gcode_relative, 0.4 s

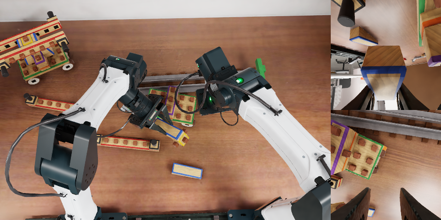R 319 -99 184, 28 7 -96, 18 -98 -2, 39. L 262 29 146, -40 -62 -67, 81 -58 6, 31. Camera 31 29 898, 35 0 -94, -3 -100 -1

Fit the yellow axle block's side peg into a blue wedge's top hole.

T1 G91 G1 X17.8 Y-2.7 Z-34.8 A-0.7 B1.3 C-9.5 S38.5
T2 G91 G1 X-0.3 Y0.5 Z1.4 A0.0 B0.2 C0.0 S0.0
